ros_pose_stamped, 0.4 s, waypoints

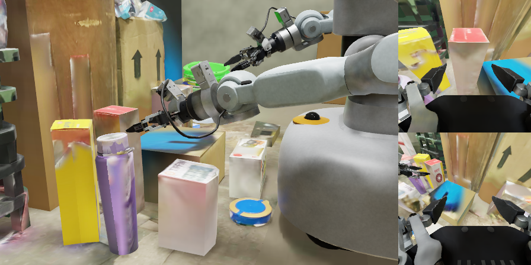R 389 -186 363, 79 41 -45, 49 -87 6, 92. L 521 181 253, 91 -12 -39, -14 -99 -1, 91. Camera 53 1054 529, 32 -90 -29, -94 -33 0
right_pose: {position: {x: 0.3888, y: -0.1862, z: 0.3630}, orientation: {x: -0.818, y: -0.231, z: -0.516, w: 0.107}}
right_gripper: {position: 0.0922}
left_pose: {position: {x: 0.5213, y: 0.1810, z: 0.2530}, orientation: {x: 0.831, y: -0.062, z: 0.551, w: 0.033}}
left_gripper: {position: 0.0914}

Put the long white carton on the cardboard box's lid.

right_pose: {position: {x: 0.3551, y: -0.1692, z: 0.2888}, orientation: {x: -0.806, y: -0.419, z: -0.385, w: 0.164}}
left_pose: {position: {x: 0.4170, y: 0.1807, z: 0.2475}, orientation: {x: 0.831, y: -0.243, z: 0.489, w: 0.105}}
left_gripper: {position: 0.0922}
